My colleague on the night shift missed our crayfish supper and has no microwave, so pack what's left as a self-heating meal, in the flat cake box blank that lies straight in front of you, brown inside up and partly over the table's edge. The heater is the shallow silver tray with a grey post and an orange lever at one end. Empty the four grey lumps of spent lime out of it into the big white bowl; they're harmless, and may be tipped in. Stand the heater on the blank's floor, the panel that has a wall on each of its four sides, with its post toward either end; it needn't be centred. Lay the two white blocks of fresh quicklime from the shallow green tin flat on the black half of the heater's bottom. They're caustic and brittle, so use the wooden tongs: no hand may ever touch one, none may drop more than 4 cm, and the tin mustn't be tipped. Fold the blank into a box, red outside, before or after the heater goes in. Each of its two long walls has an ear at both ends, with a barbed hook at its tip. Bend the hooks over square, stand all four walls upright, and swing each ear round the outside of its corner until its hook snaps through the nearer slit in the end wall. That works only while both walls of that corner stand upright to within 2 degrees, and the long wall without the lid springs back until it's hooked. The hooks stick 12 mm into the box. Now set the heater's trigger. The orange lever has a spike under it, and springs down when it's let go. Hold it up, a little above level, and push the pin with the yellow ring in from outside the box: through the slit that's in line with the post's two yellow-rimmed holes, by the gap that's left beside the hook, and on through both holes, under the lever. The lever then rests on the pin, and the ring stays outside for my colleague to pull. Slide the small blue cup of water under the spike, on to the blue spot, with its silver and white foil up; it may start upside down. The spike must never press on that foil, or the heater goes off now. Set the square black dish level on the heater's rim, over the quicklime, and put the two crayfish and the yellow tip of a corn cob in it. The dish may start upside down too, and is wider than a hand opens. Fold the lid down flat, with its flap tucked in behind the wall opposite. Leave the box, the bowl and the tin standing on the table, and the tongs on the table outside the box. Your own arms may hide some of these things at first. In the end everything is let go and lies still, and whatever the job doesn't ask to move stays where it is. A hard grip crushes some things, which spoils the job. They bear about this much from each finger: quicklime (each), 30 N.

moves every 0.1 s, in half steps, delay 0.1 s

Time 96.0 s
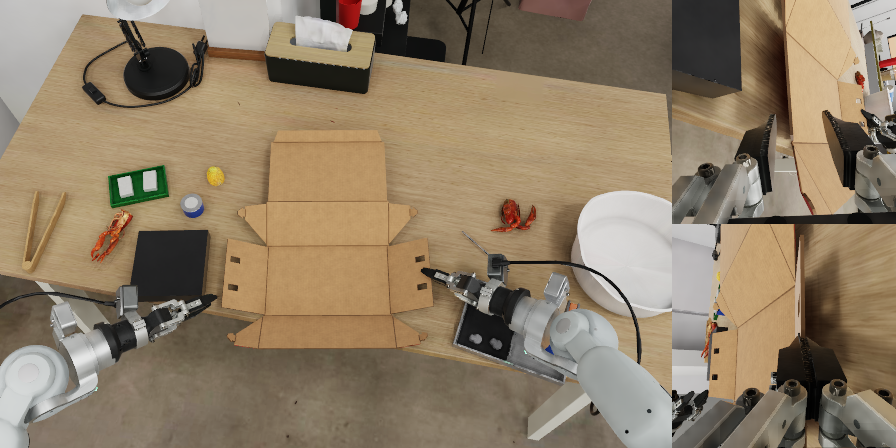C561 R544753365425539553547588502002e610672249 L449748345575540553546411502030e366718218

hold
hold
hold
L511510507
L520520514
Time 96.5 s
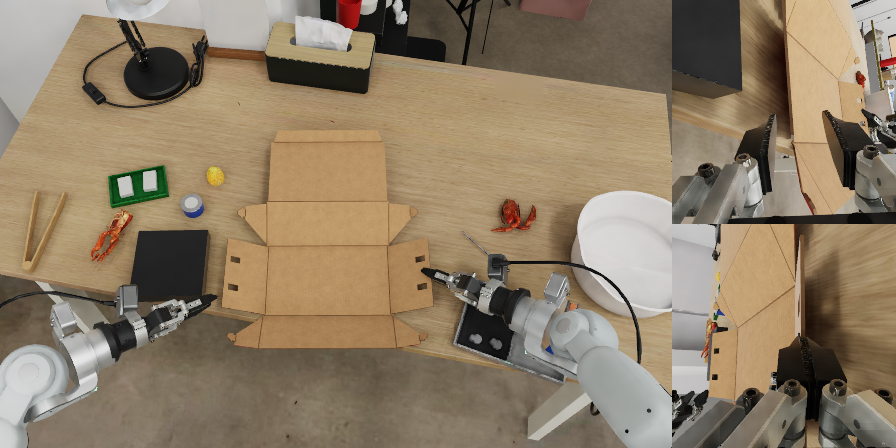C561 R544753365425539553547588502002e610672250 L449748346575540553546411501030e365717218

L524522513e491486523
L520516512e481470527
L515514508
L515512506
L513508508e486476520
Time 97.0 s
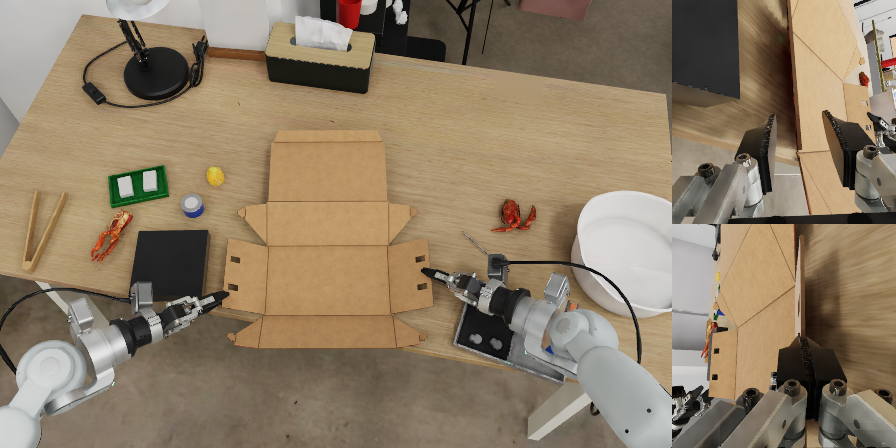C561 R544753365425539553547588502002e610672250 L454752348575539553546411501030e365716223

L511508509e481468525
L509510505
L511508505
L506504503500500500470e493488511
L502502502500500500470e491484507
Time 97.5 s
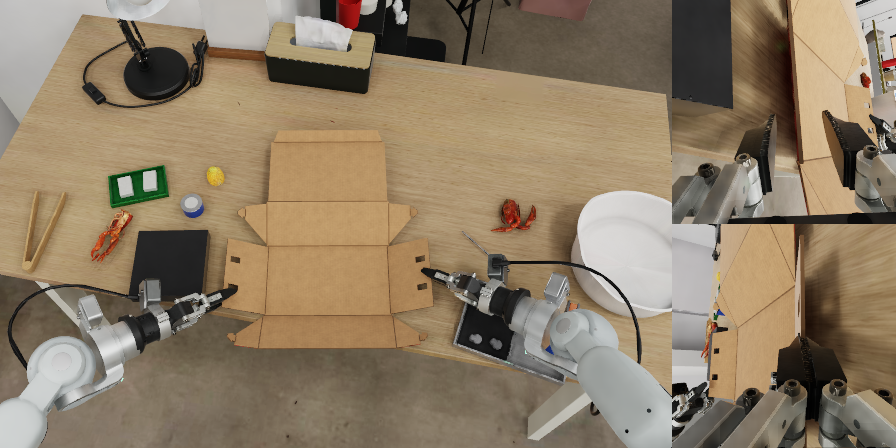C561 R544753365425539553547588502002e610672250 L457753350575539553546411501025e363713227

L500504498500500502480
hold
hold
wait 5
R494492499500500484498 L504492499500500516498
R490484499500500468498 L510484499500500532498
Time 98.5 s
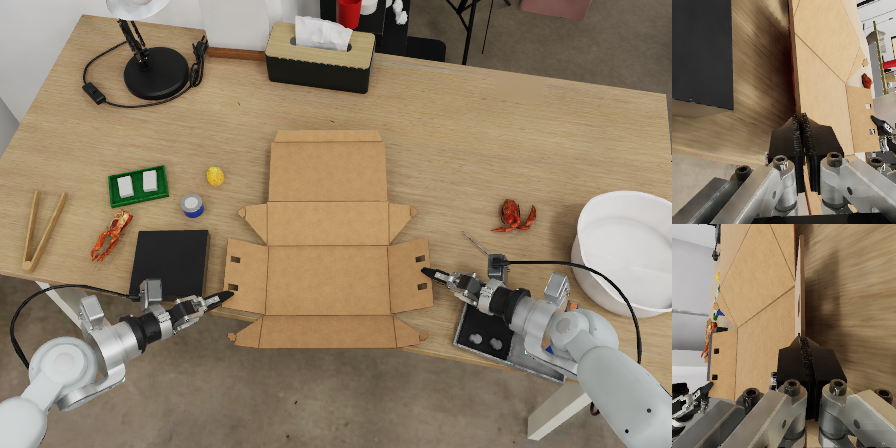C561 R544753365426541554549587501003e610671249 L457753351574541554548412502002e362711229

R484480498499498460498 L514480498501502540498
R483480496499498462498 L516480500501502538498e496474545
R481482496501498462498 L518482500499502538498e503478554
R481484494501498462497 L518484500499502540498
R479486495501498460497 L520484499501502540498
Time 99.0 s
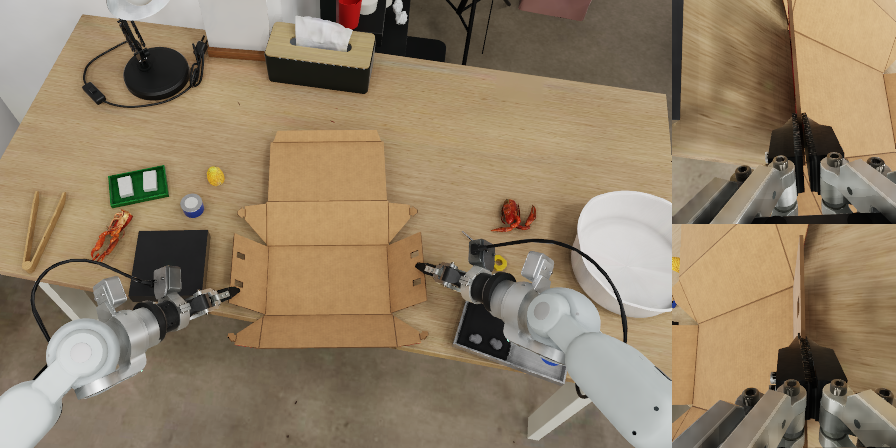C561 R540749365444563553575566501003e611659249 L460749351556563553574433502002e363707238

R477486495499498460497 L522484499501502540498
R477488495499500462497e480474521 L522486501501502540498
R477490497501500462497e477478525 L522488501501502540498e543498581
R475492497501498462497 L524490501501502538498e545488585
R475494497499498462497 L524492501499502538498
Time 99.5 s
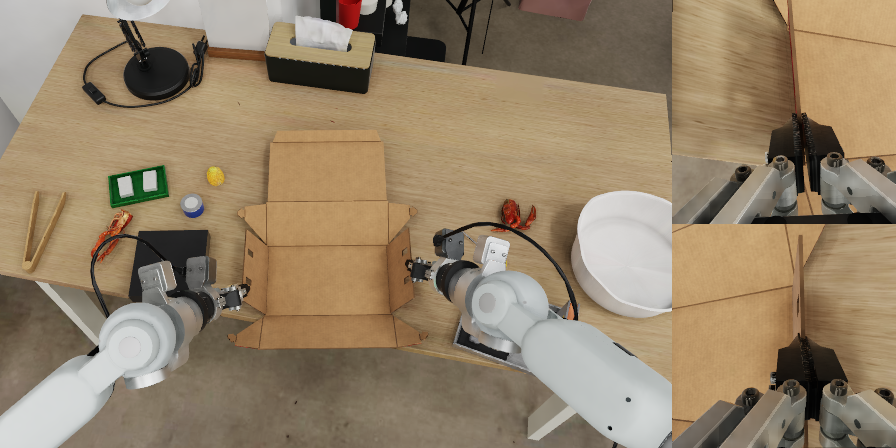C561 R535745365469579554593536501003e606650254 L465746350531579553593463502002e372709255

R485498496499500478497 L516494502499502524498
R487500496499500480497 L514496502501502520498e525472551
R488500498499500476498 L514498502501500524498e527464557
R484500498499498476498 L516496502499502526498
R488502498499500478498e469496526 L514498502499502524498
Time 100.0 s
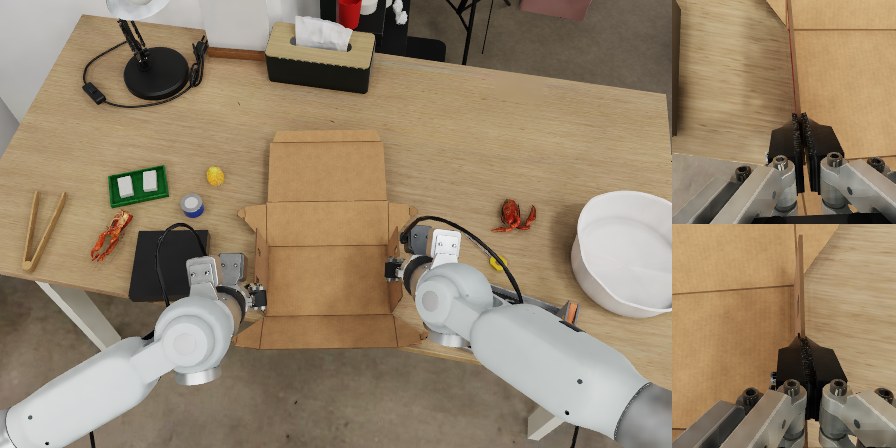C561 R531744365489584554599512502003e596644262 L468745350511584553599486502002e381704271

R488502498499500478498e467500526 L514500502499500522498e529444557
R486502498499500478498 L514502502499500524498e519396568
R488502498500500484498 L508500503501502520498
R492502497499500494498 L502500504502502512498
R496502499 Le501480508
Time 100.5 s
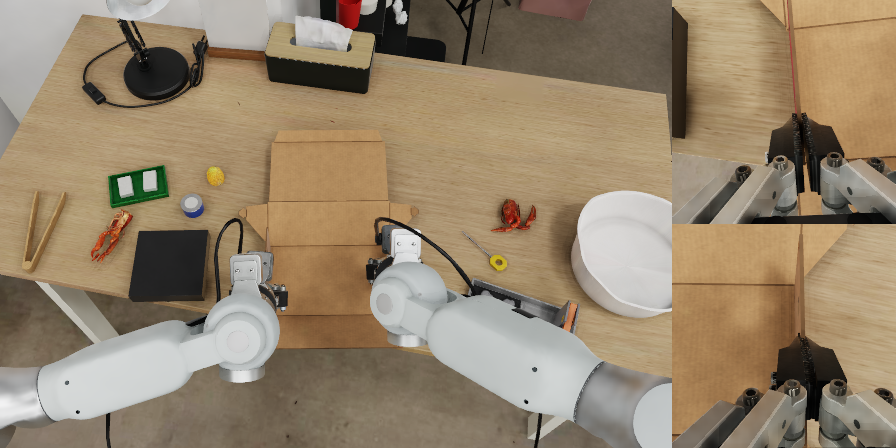C561 R529744365504584554600494502003e589642268 L472745350497585553600503502002e388691283

R498502498
R498502498
R498502498
R498502498
R498502498
R498502498
R498502498500500500514 L498500500500500500514
R498502498500500500514 L498500500500500500514
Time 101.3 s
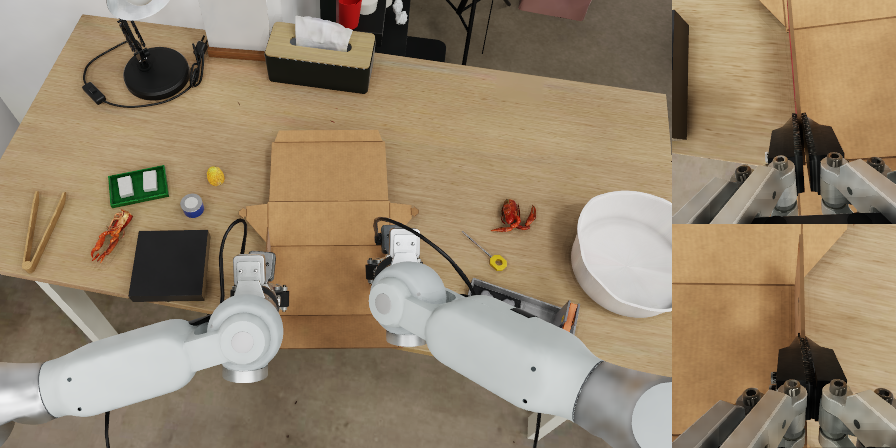C561 R529744365504584554600494502003e588642268 L472745351496585553600504502003e388689284

R496502499500500500511 L500500500500500500512
R494496501
R496496501
R498498500
R498498500
R496468482 L502470482
R495438464 L503440463
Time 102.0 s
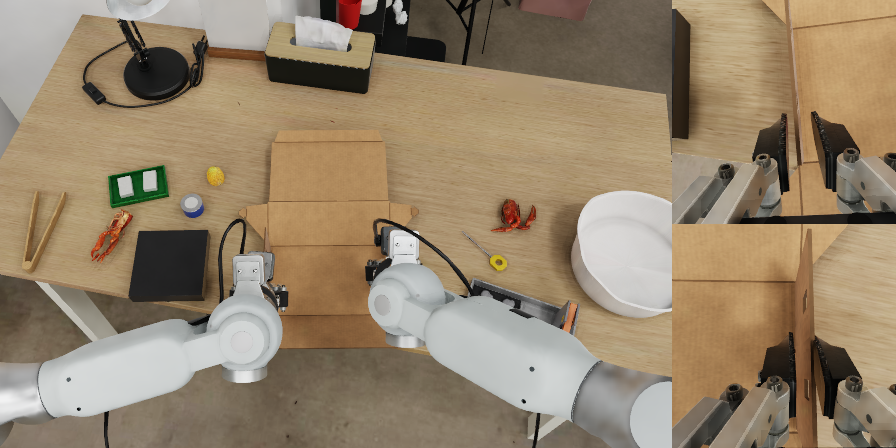C561 R529744364504585553600494501014e589642268 L472745350496585552600504502015e388688284

R518436480498498502500 L476432487502502500500
R543456503e540500467 L449446513502502500500
R544476513498502502500e531512478 L452472516e461446479
R529496535498502502485 L470490532500498498484e478450489
R523512554496500502485 L466504553498500500484
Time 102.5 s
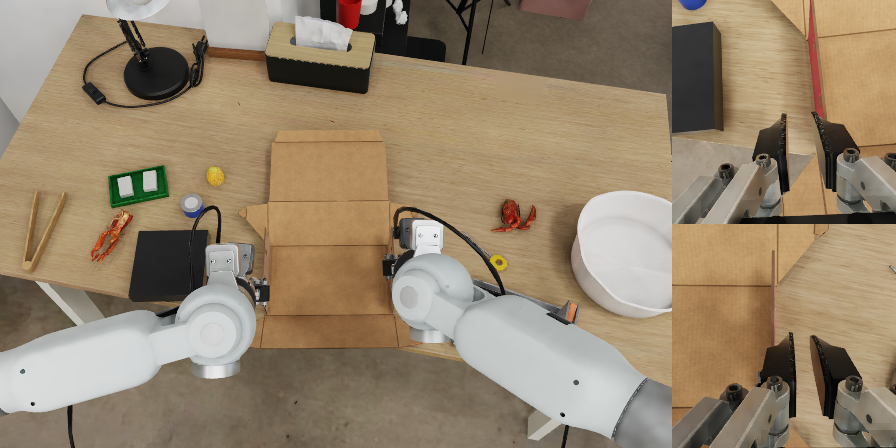C561 R534733362503585552600495502011e595640262 L466734349497586552600502501012e381673283

R535516570498502502492 L456510566498498500491
R528510547 L471506542
R524512545 L479510543498498498500e502478504
R519518556496500501500 L485514556e509476509
R529522569 L471514574
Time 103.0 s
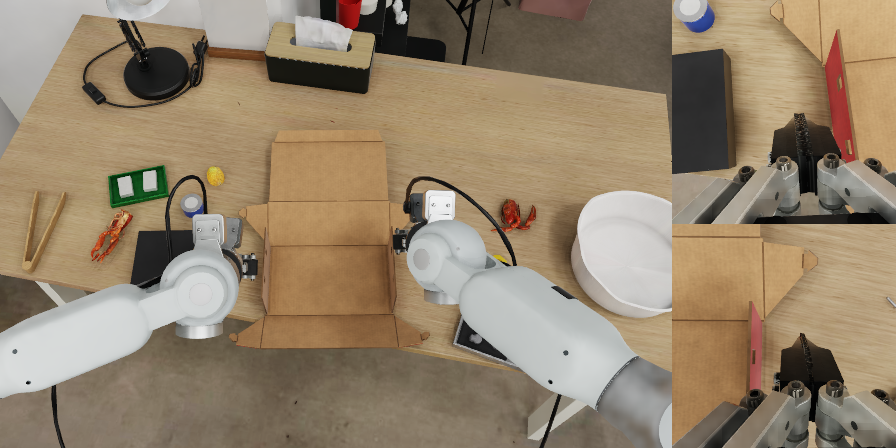C561 R539736375501586551600497503000e591643266 L460736361499587550600501500000e380669282

R526512547 L482510547
R524516545498502500500 L486512544498496500500
R521522556e459510529 L489516556496498499500e520492516
R529526569498502500500e448516537 L483520571e525492519
R528516545 L482512547
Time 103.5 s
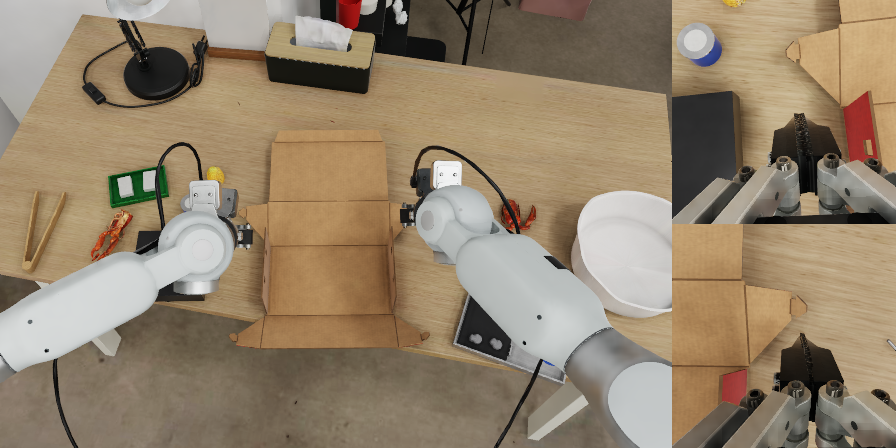C561 R542741388499587549600499503000e584647272 L457739375499587549600501501000e384667285

R524528529498504500500 L486514546498498500500
R515544522 L489518556
R512552519e470522520 L482520561498498498500
R512540515e474512515 L483520542
R511516509 L487526528e515488510
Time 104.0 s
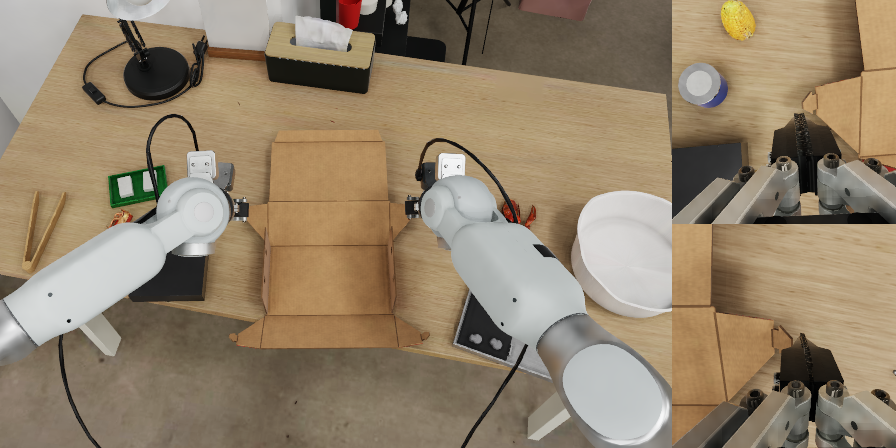C561 R545749395499588548600500502000e577651277 L454742388500588548600500501000e389667289

R508504503 L494530515e513486508
R504502501 L491526511
R504502501 L493520511
R504500501e486486504 L497518508
Re484484504 L497520506e509490505
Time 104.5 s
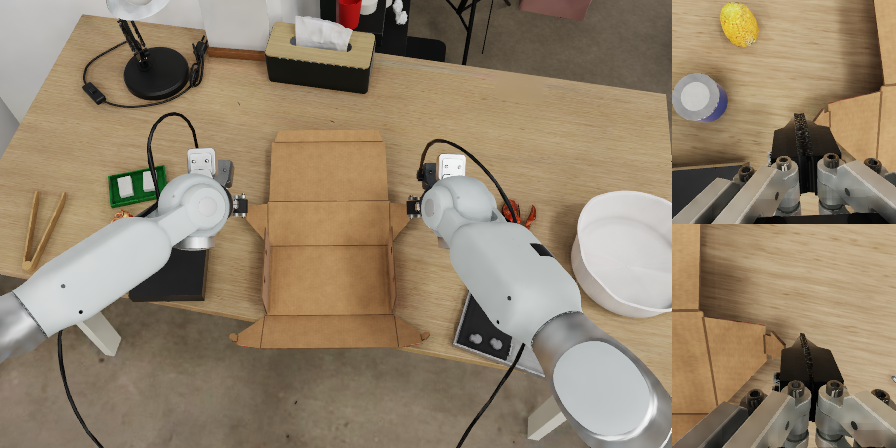C561 R546751396500588548600500502000e575652278 L453747392500588548600500502000e392666290

R504498501 L497518506e511484507
L495514509498500500500
L495512509
L497508504
L498506500
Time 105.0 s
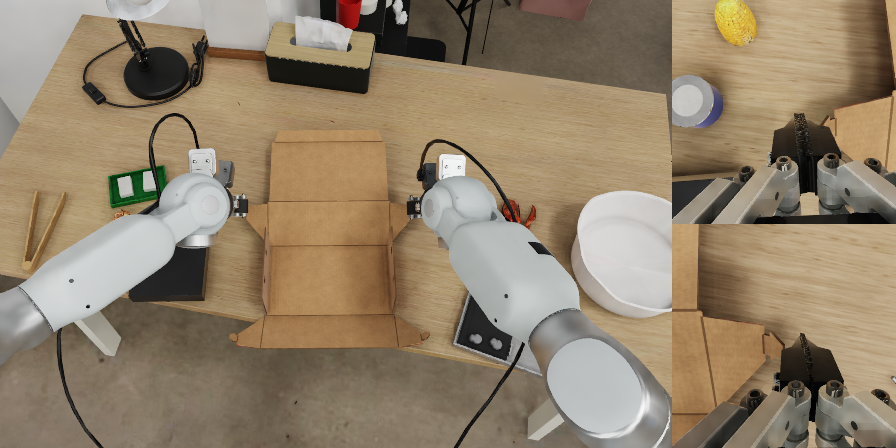C561 R547751396500588548600499502000e574650278 L453751394500588547600499502000e393664292

L500506498
L500504498
L500504498
L500504498
L500504498
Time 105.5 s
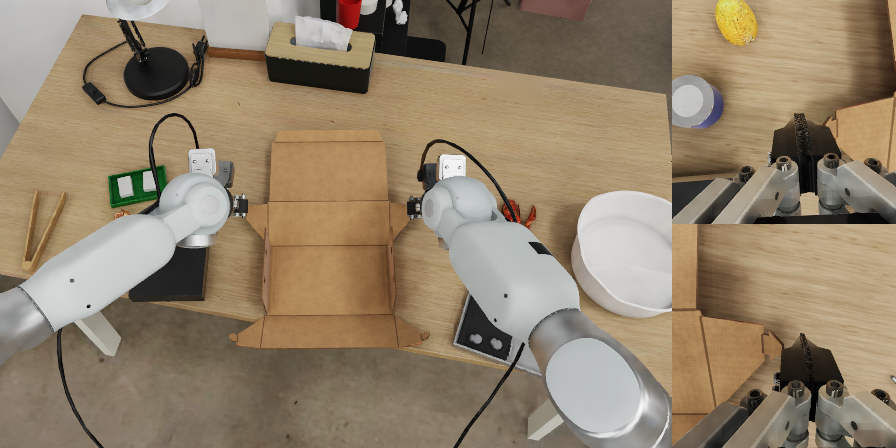C561 R547751396500588548600499502000e574650279 L453751394500588547600499502000e394665292

hold
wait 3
R500512502498498500500 L500516498
R501526506 L499530496
R490514497 L515514490
R472492487 L531486488
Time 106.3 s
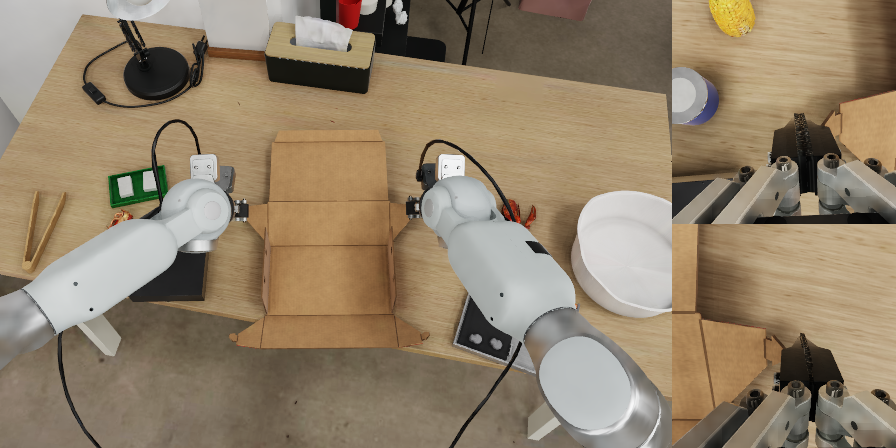C561 R546753397499588547600499502000e573651279 L453755393500589546600499502000e394666292

R466484490 L535478493
R471490496 L526484501e515480508
R481498496 L516492502e515480506
R482498498 L512492502
R488498498 L508492503
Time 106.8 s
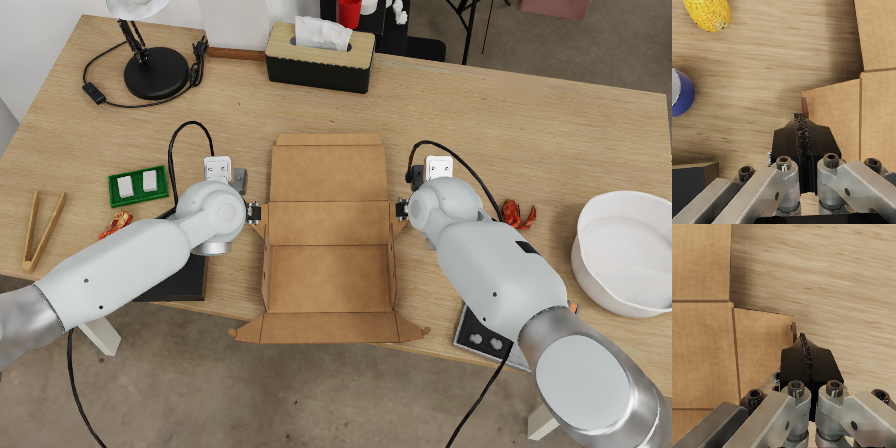C561 R541751395500588547600499502000e572650279 L459753391500589546600499501000e397663293

R492498499 L502494504
L501494504
L500494502
L500496502
L499496504
L500496502
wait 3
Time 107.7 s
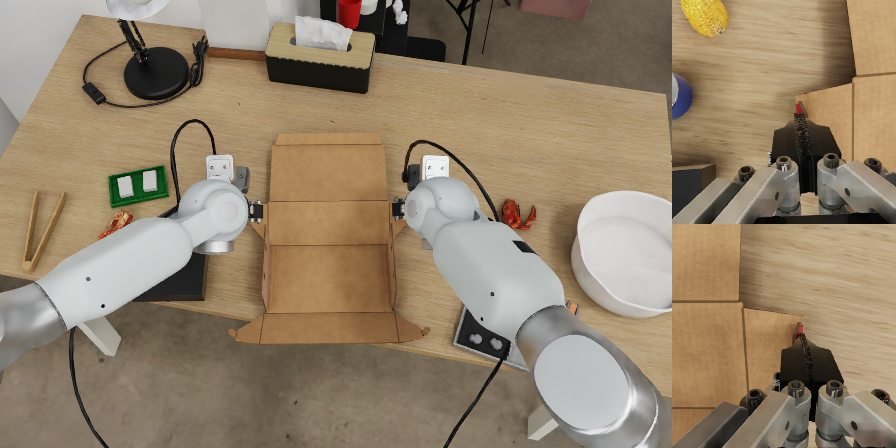C561 R540751395500588547600499503000e572649279 L459752391500589546600499502000e397663293

hold
R515468494 L485468494
R531436488 L470436488498498500500
R530442466500502500500 L474442467
R515470442498500500500 L491468443
R500494423494498501500 L500492421496504499500
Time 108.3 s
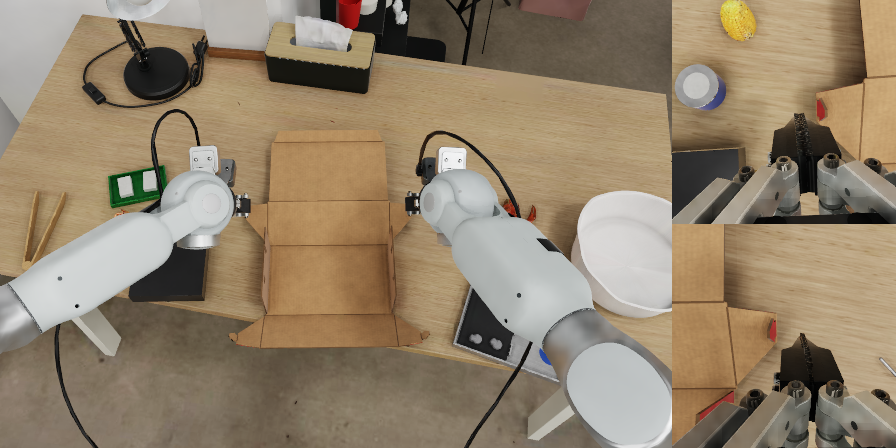C561 R545742391500588547600499502000e577643275 L455743387499589546600499504000e391659290

R504496423 L500494421
R506498423496498501500 L499494426496500501500
R504502419 L502498421
R502502453 L504498453
R502504451498500498500 L500502452498502500500
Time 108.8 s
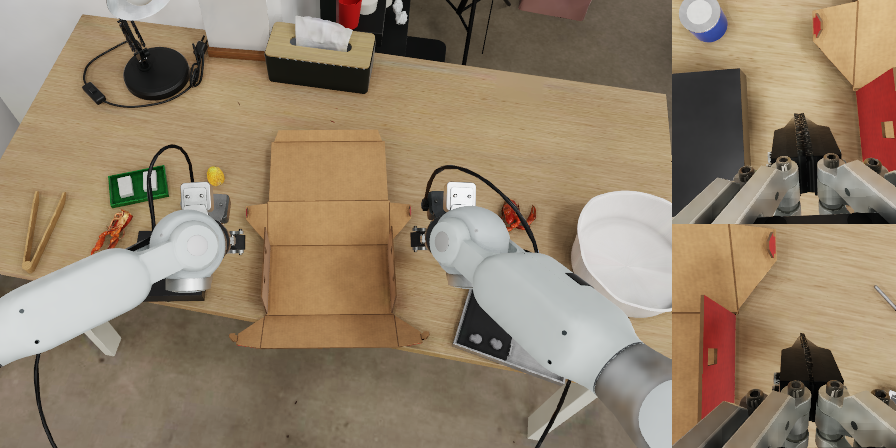C561 R545740373499590544600500503000e588636265 L454742369499590543600499503000e382657284

R506502437496500499500 L498502438496502501500
R506502423 L498502424
R506502423e545498458 L500500423496502499500e468518474
R504506421496500501500e543502458 L500502421e470520474
R498504422 L502504421
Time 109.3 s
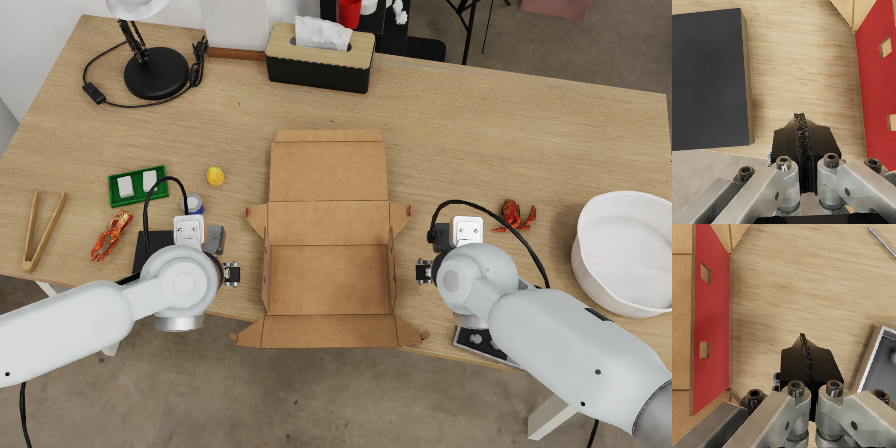C561 R547741357500591542600499502000e596633257 L453742353499591541600500503000e376658278

R496498454 L504506449
R500504452496500501500 L504506451496502501500
R507508443 L499508442
R504508437 L500508437496500501500
R502508449498498500500 L500508450
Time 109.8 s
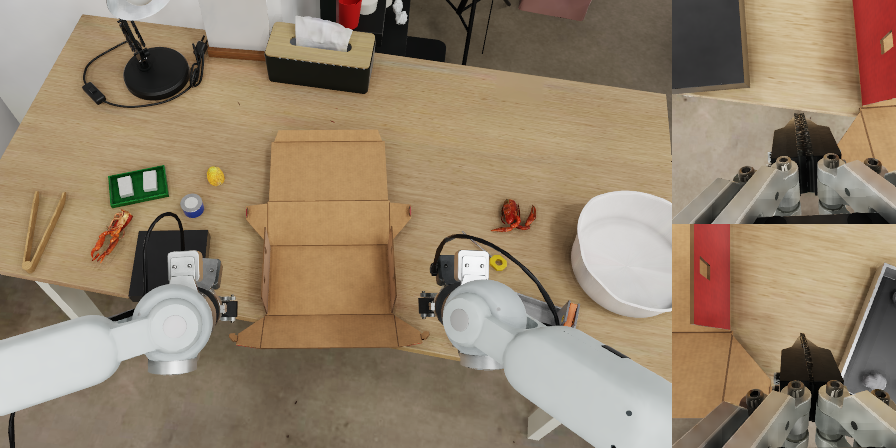C561 R547741343499592540600500502000e602633250 L454743339500592539600499503000e371659274

R502516466e518514486 L500516466
R505522477e513518494 L497522476
R502524482498500500500 L497526480
R500520486 L500522484498500498500
R503518490 L500520486
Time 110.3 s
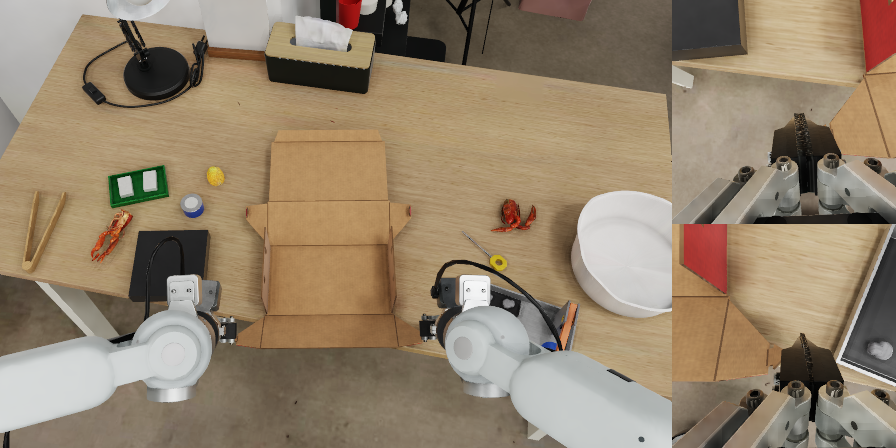C561 R547745336499592539600500503000e606635247 L454746332499592539600499503000e370661273

R502518488 L499516490
R503516490 L498516488498502500500
R504518487 L498516488
R505516489498502500500 L499514490e502492502
R503510492 L499510494e502492504
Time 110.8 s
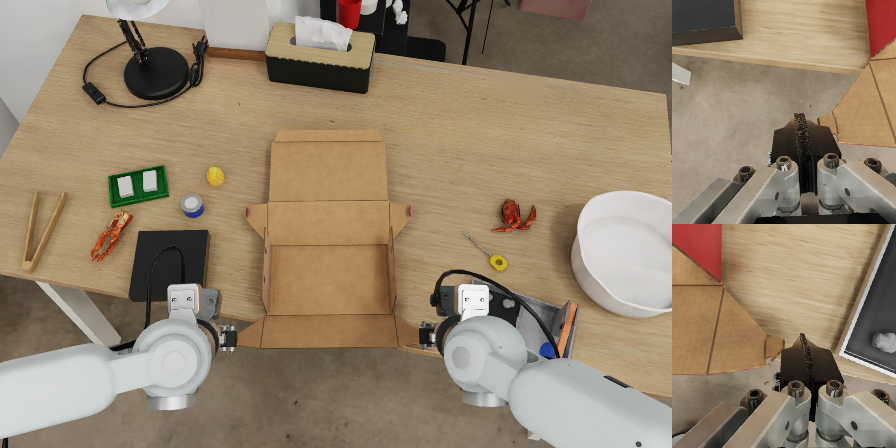C561 R547748334499592539600500503000e606636247 L453750330500593538600499502000e369662272

R502504498
hold
hold
R502502500
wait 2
R502516500 L502514500
R502530500 L502528500
R490518501 L510520499
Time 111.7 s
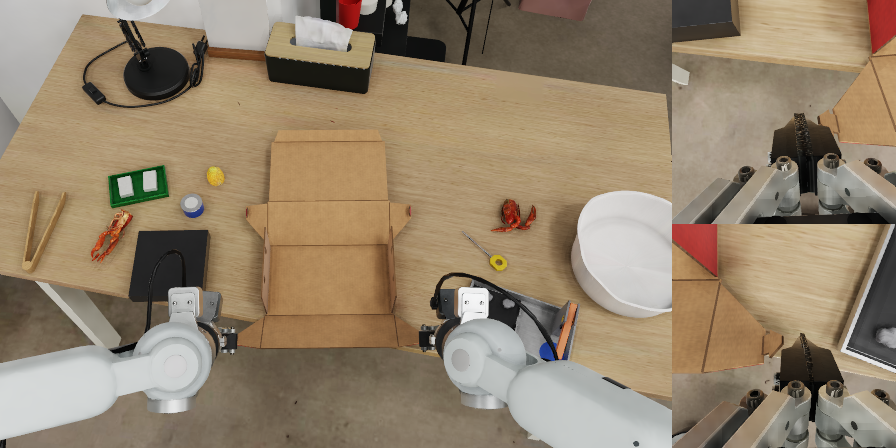C561 R548751333499592538600500502000e606637248 L454751330500592538600499502000e370661273

R480500505 L516504502
R479488509 L519494506
R483490506 L515494506
R489492505 L509496505
R488494504e501512504 L509496505
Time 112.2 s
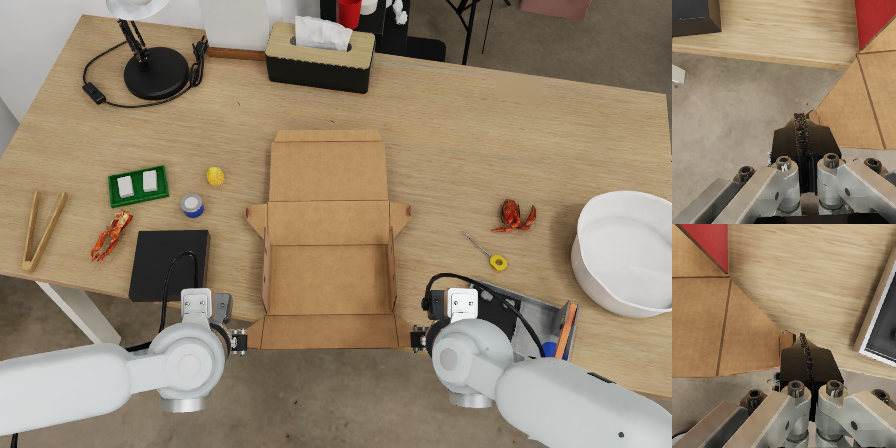C561 R544752333499593537600500502000e604637250 L457753330500593537600499501000e373661276

R486494504e501514506 L510496503
R482496502 L515496504
R482496502 L513496504
R488496502 L506498503
R494496503 Le507490505
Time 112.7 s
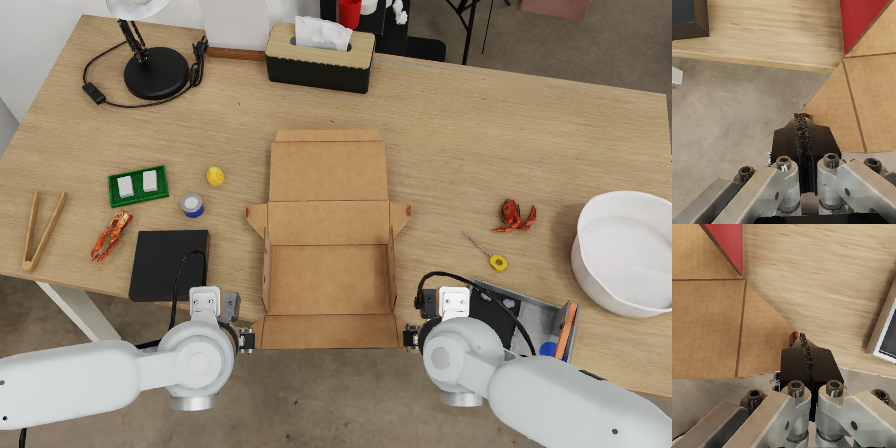C561 R542751334500593538600500502000e604638252 L460752330500593537600499501000e375661278

R496496502 Le504490503
R496496502
R496496502
R496498502
hold
